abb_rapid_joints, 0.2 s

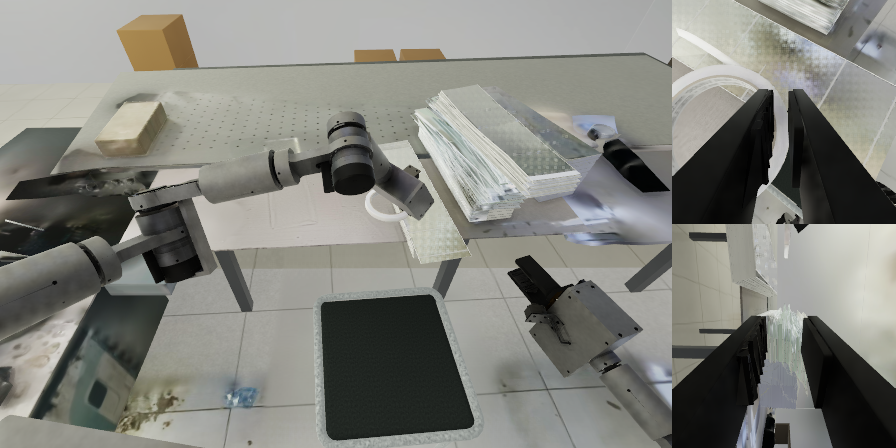R joints 84 -67 -103 -118 -61 18 0, 507 -270 74, 90 43 0, 0 1 100, 26. L joints 6 96 -38 -65 -39 75 -40, 626 -66 98, 44 -39 -81, -67 -74 0, 10. Base. Head 8 46. Camera 126 8 549, 69 11 -72, 14 -99 -2
T_ROB_R: MoveAbsJ [84.1,-67.2,-102.9,-117.8,-60.7,18.2,0.0], vmax, fine, tool0;
T_ROB_R: g_MoveTo 25.7;
T_ROB_L: MoveAbsJ [6.1,96.2,-37.5,-64.9,-39.4,75.3,-39.7], vmax, fine, tool0;
T_ROB_L: g_MoveTo 9.7;
Set_base [0.0,0.0,0.0];
Set_head [8.0,45.9];

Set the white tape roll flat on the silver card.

T_ROB_R: g_MoveTo 25.0;
T_ROB_L: MoveAbsJ [4.7,98.1,-37.0,-61.4,-39.6,74.1,-39.6], vmax, fine, tool0;
T_ROB_L: g_MoveTo 0.0;
